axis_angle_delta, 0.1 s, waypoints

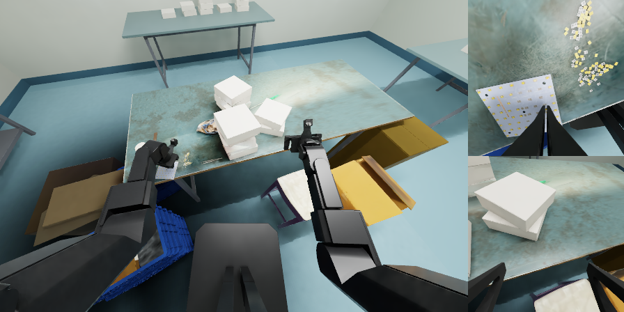R 612 -272 159, 85 -10 -52, -3 -99 13, 99. L 526 338 27, 1 0 -100, -27 -96 -1, 2. Base. Camera 217 23 672, 50 0 -87, 0 -100 0

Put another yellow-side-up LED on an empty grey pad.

right position: 0.0 0.0 0.0; rotation: 0.03 1.00 -0.05 0.1
left position: -0.4 0.1 -0.7; rotation: -0.76 -0.61 -0.25 0.2; gripper: 0.0
base: -0.1 0.1 0.0
